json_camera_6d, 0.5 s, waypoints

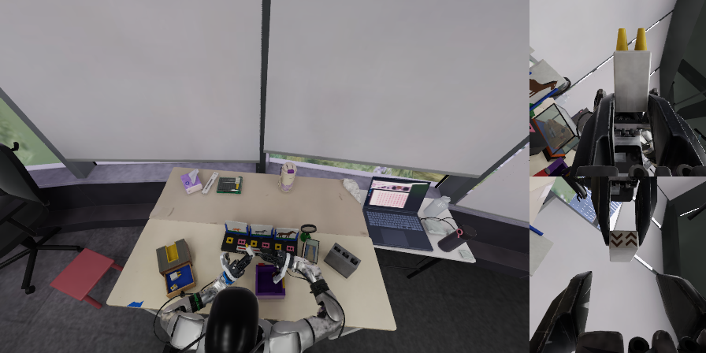R -12 308 840, -96 -29 6, -6 -3 -100, 52. L -56 322 842, 73 -68 -1, -5 -3 -100, 25. Camera 1019, 3 -67 -74
{"right": {"position": [-0.012, 0.308, 0.840], "rotation": [-0.289, 0.957, -0.009, -0.055, -0.026, -0.998], "gripper": 0.052}, "left": {"position": [-0.056, 0.322, 0.842], "rotation": [-0.681, -0.730, 0.054, -0.047, -0.029, -0.998], "gripper": 0.025}}

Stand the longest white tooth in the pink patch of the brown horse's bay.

{"right": {"position": [-0.046, 0.299, 0.841], "rotation": [-0.300, 0.954, -0.008, -0.065, -0.029, -0.997], "gripper": 0.043}, "left": {"position": [-0.055, 0.322, 0.841], "rotation": [-0.681, -0.731, 0.053, -0.050, -0.026, -0.998], "gripper": 0.000}}
